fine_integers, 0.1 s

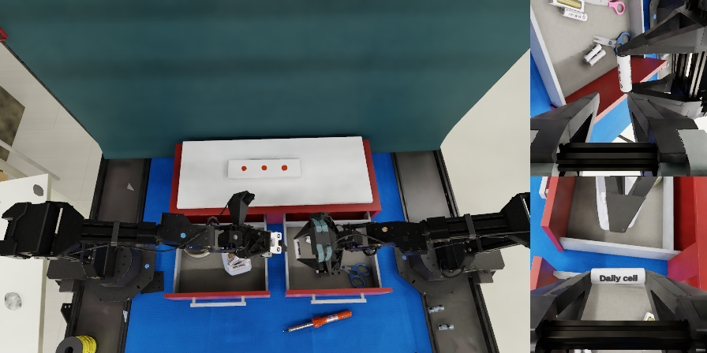R 8 -57 188, 2 74 -67, 99 8 11, 48. L 7 -5 205, 2 -77 -64, -12 -63 76, 26. Camera -158 30 1012, 41 0 -91, -2 -100 0
804,-5682,18755,-16338,-18663,-8389,4788,719,-513,20489,22587,-1294,894,2565

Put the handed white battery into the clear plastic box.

-70,-4832,20978,-16441,-16498,-8646,4206,166,-2144,21755,21273,64,141,2438
